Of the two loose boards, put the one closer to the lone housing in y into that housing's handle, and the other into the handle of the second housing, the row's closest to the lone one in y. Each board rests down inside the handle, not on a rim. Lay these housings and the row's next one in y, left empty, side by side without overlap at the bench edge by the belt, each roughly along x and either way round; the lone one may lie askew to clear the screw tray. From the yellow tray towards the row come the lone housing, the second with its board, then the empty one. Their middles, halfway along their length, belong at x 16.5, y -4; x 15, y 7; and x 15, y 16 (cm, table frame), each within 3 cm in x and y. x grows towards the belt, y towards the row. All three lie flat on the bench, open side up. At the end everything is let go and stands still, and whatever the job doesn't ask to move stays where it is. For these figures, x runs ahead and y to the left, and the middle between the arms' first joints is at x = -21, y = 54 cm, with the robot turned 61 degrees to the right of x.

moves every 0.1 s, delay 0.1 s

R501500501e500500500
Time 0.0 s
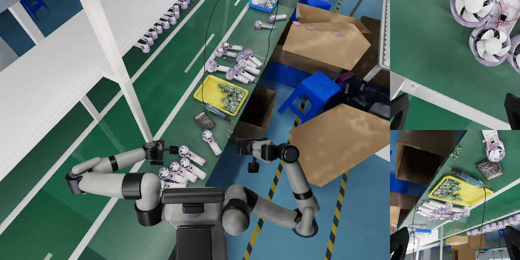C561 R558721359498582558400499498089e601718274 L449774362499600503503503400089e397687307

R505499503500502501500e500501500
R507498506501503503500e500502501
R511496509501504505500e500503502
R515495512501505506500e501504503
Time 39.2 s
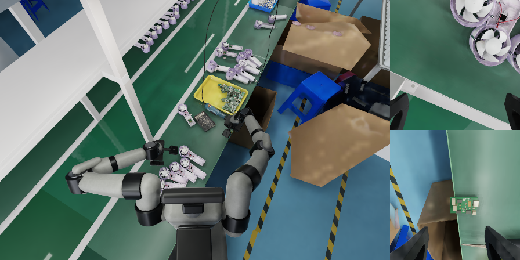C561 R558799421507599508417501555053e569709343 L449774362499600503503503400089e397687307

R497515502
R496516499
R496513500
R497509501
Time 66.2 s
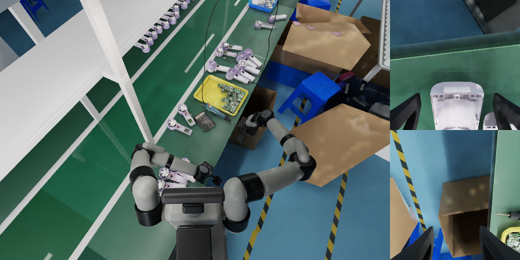C561 R570766397505600508416500555042e592680317 L509805346491599506442500418067e442715343

L502500499
hold
hold
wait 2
L500500500500500500465
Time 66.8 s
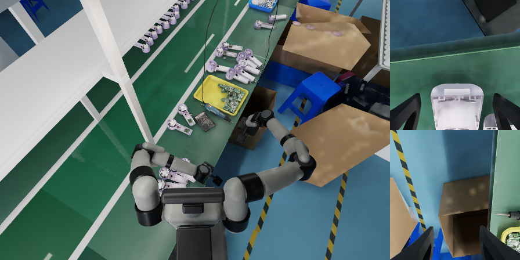C561 R570766397505600508416500555042e592680317 L509805346491599506442500419067e442715343

L500500500500500500465
L500500500500499500479
L500500500500500500493
L500500500500500500493
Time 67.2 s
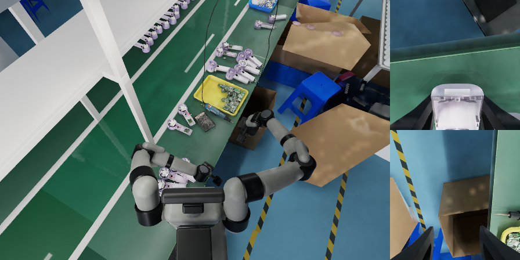C561 R570766397505600508416500555042e592680317 L509805346491599506442500419040e442714343

L500500500500500500493
L500486500
L500472500
L494460511500499500490
L485457523500496502490
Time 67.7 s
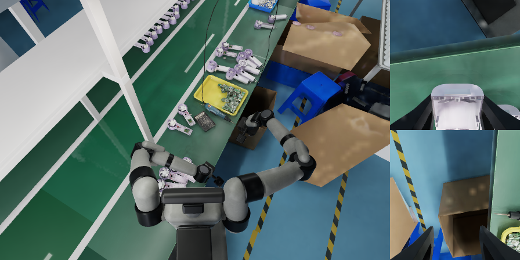C561 R570766397505600508416500555042e592680317 L511799345494600506440501420040e441711343

L479474533501496502490
L479492532
L476502532499496502490
L484500521499496502490
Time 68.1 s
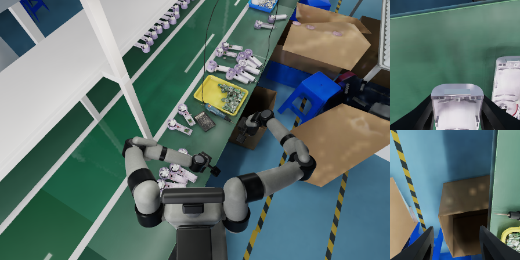C561 R570766397505600508416500555042e592680317 L505791356493599507442502418040e435702343

L486498522499497501490
L484500526
L477500537500496501490
L483499522500496501490
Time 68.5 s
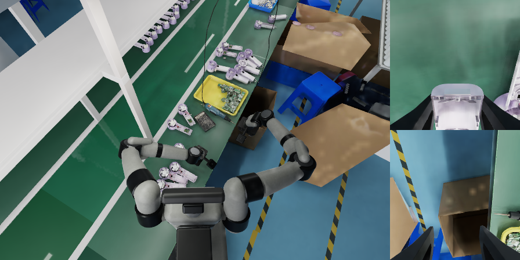C561 R570766397505600508416500555042e592680317 L499792367493600506444501417040e431701341

L486498520500497501490
L485500526499498501490
L480500535499496501490
L484500521499497501490
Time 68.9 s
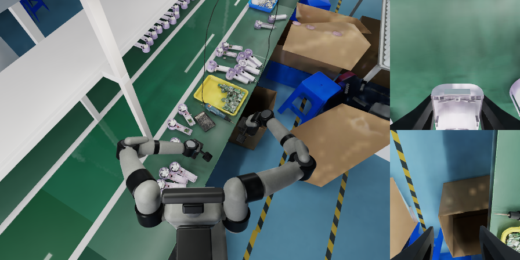C561 R570766397505600508416500555042e592680317 L494793377492599507447502415040e429700341

L486500519499497501490
L485501524
L480500534499496500490
L488499519
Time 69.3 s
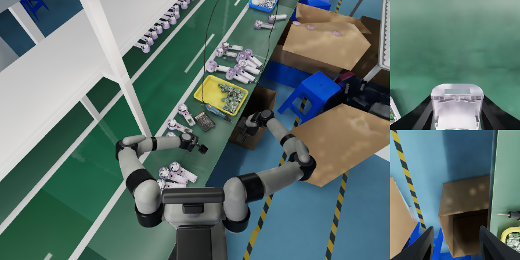C561 R570766397505600508416500555042e592680317 L488793387491599507449501414040e429700341

L487503518
L486505522499498501490
L483504528500497501490
L492501516
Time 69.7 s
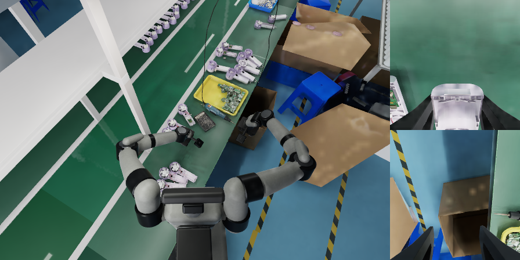C561 R570766397505600508416500555042e592680317 L482795397491599506452501412040e429702341

L498508506
L500513503
L499514503
L500510503
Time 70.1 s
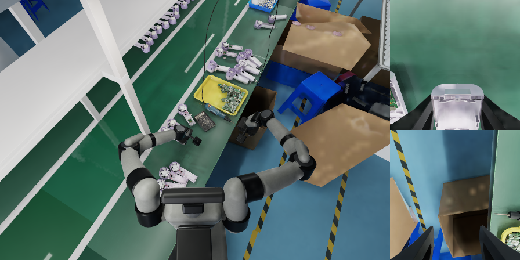C561 R570766397505600508416500555042e592680317 L479800400490599505452500412040e430704342

L501506504
L502501504
L501501504
L502502504
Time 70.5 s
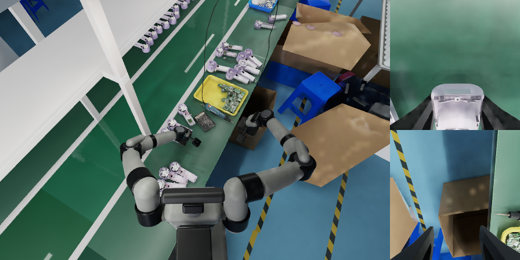C561 R570766397505600508416500555042e592680317 L479803400490599504452499412040e431707342

L502503503
L502503502
L501503503
L501502503
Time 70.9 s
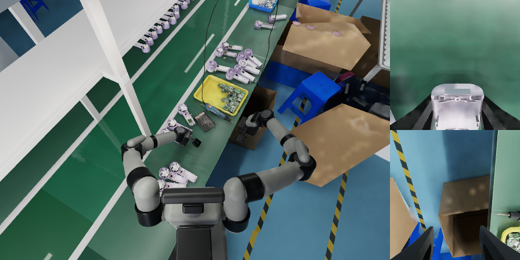C561 R570766397505600508416500555042e592680317 L479805400490599504452499412040e432708342

L502500503501499499515
L501499503501499499515
L501498502500499500511
L501497503
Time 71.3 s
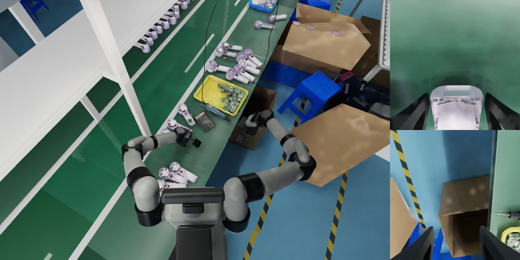C561 R570766397505600508416500555042e592680317 L479806400490599504452499412052e432709342

L500497503
L499498502
L499499501
hold
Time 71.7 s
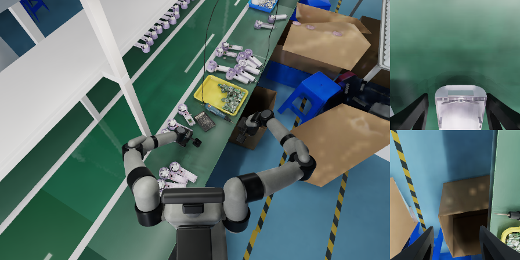C561 R570766397505600508416500555042e592680317 L480806401491599505453500412053e432708342

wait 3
L500485500
L500471500
L500454502
L498446503
L501443505500499500508
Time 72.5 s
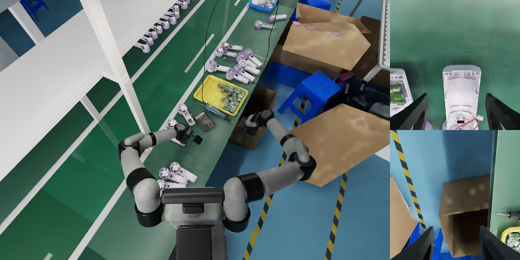C561 R570766397505600508416500555042e592680317 L481794401491599505452500412053e430702342

L504442507500499500508
L502466503500500500505
L499489500
L497503495
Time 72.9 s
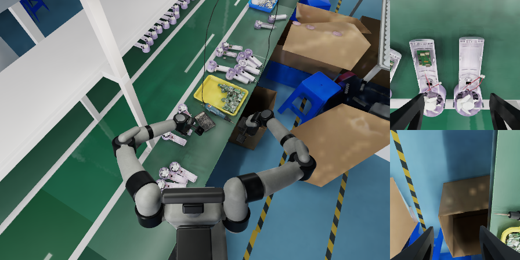C561 R570766397505600508416500555042e592680317 L483774405491599508452503412060e429691341

L497505494
L498505494
L499504494
L499503496
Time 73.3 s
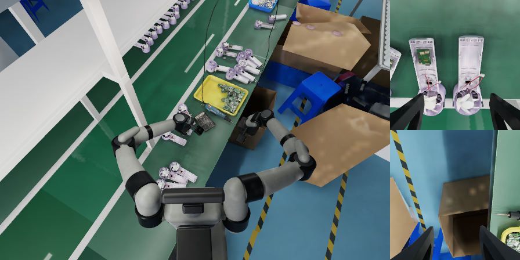C561 R570766397505600508416500555042e592680317 L483775404491599507453502412060e428691341

L499502497
L499502498
hold
hold
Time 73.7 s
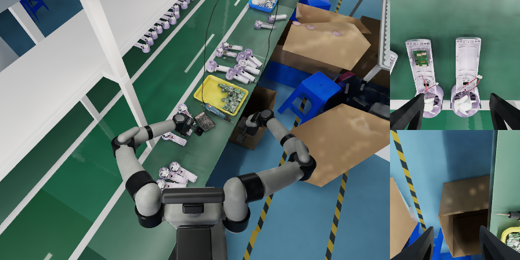C561 R570766397505600508416500555042e592680317 L482775404491599506453502412060e428691341

hold
hold
hold
hold
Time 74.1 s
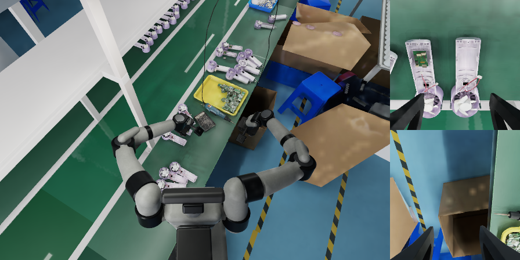C561 R570766397505600508416500555042e592680317 L482775404491599506453502412060e428691341

hold
hold
hold
hold
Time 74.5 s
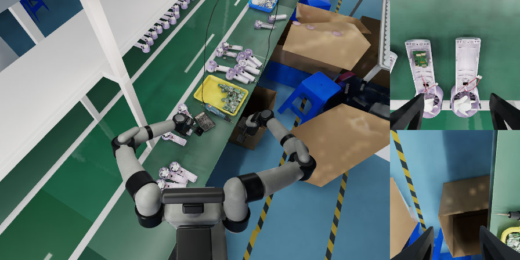C561 R570766397505600508416500555042e592680317 L482775404491599506453501412060e428691341

hold
hold
hold
hold
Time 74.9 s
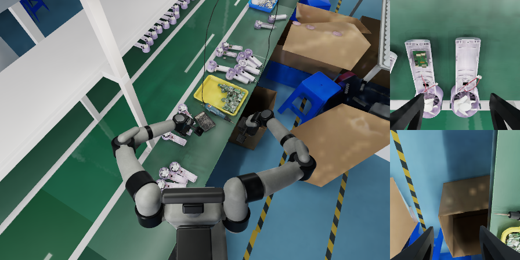C561 R570766397505600508416500555042e592680317 L482775404491599506453501412060e428691341

done
